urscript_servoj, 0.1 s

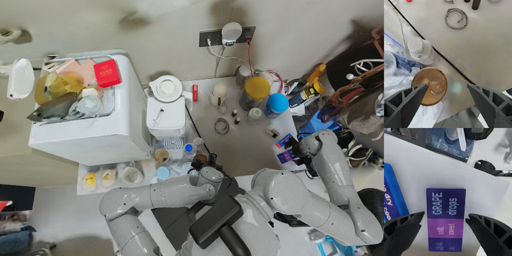R joints -164 -66 152 -113 154 22 -76, -5 -528 19, 0 0 -100, -96 26 0, 68. L joints 23 -81 6 -126 -128 29 87, 216 -144 112, 33 -34 -88, -81 -57 -8, 62. Camera 124 19 1033, 28 -21 -94, -61 -79 0
servoj([-2.8636, -1.1455, 2.6610, -1.9661, 2.6822, 0.3759, -1.3224]) # right
rq_move(35) # right
servoj([0.3931, -1.4208, 0.1063, -2.1946, -2.2277, 0.5142, 1.5251]) # left
rq_move(54) # left

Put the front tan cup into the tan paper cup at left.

servoj([-2.8639, -1.1473, 2.6623, -1.9666, 2.6809, 0.3786, -1.3235]) # right
rq_move(34) # right
servoj([0.3904, -1.4225, 0.1090, -2.1923, -2.2262, 0.5129, 1.5216]) # left
rq_move(61) # left
